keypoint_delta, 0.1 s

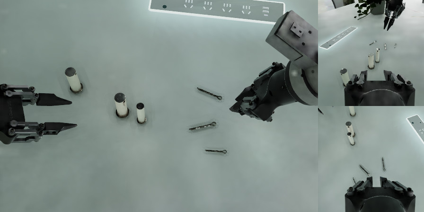R 133 625 295, -34 91 23, 53 -2 85, 19. L -152 624 276, 80 54 24, 29 0 -96, 42. Camera 706, 0 91 42, 100 0 0

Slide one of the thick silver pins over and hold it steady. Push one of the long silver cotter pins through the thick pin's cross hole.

R492504531510504496503504490 L512510521498500495505501488
